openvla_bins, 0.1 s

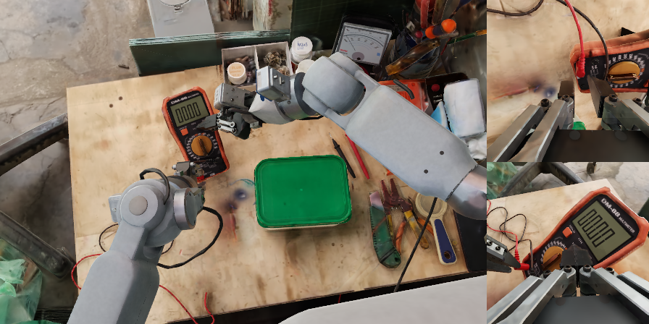R -83 -67 1057, -77 19 61, 2 -95 32, 0. L -79 31 1054, 17 -13 98, -15 -98 -11, 18. Camera 1075, 0 -33 -94

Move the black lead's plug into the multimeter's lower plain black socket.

128 128 128 128 128 128 0 133 122 127 128 127 134 46
